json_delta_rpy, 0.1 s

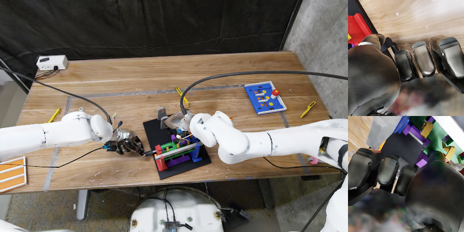R 436 -1 117, -9 5 -99, -96 -25 8, 27, tips -18 -147 239, -17 -182 239, 3 -143 142, 23 -147 143, 40 -148 124. L 413 123 36, -55 -47 -69, 67 24 -70, 15, tips -40 154 229, -41 179 230, -19 151 138, 1 153 133, 18 163 120. Camera 34 36 875, 55 -5 -83, -10 -100 0

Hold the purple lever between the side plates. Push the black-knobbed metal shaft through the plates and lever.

{"right": {"grip": 0.31}, "left": {"position": {"x": 1.0, "y": -1.4, "z": 0.0}, "grip": 0.00}}
